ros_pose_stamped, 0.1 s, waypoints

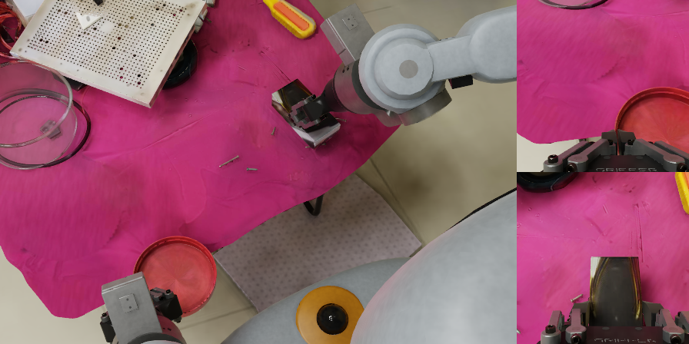R 476 -116 45, 49 8 -87, 16 -99 0, 51. L 335 219 33, 64 -5 -76, -10 -99 -1, 4. Camera 11 204 850, 44 -22 -87, -46 -89 0
right_pose: {position: {x: 0.4765, y: -0.1163, z: 0.0445}, orientation: {x: -0.963, y: -0.076, z: -0.257, w: 0.021}}
right_gripper: {position: 0.0508}
left_pose: {position: {x: 0.3347, y: 0.2191, z: 0.0333}, orientation: {x: 0.938, y: -0.049, z: 0.344, w: 0.011}}
left_gripper: {position: 0.0036}

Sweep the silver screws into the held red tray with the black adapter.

right_pose: {position: {x: 0.4721, y: -0.1700, z: 0.0455}, orientation: {x: -0.963, y: -0.077, z: -0.257, w: 0.020}}
right_gripper: {position: 0.0088}
left_pose: {position: {x: 0.3086, y: 0.1975, z: 0.0323}, orientation: {x: 0.936, y: -0.052, z: 0.347, w: 0.018}}
left_gripper: {position: 0.0000}
